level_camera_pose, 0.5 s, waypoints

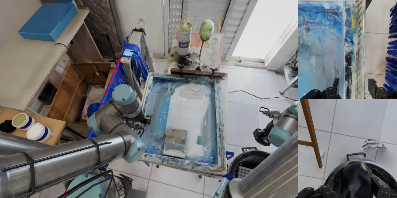R 506 902 274, -1 100 -3, 100 0 -7, 68. L -142 746 328, 1 100 7, -98 0 17, 57. Camera 775, -11 84 53, 99 13 0
R626725319499600497600500493068 L465686332501600507402500517057

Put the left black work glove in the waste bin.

R625739284493599486598504481029 L465687332501600507402500518056
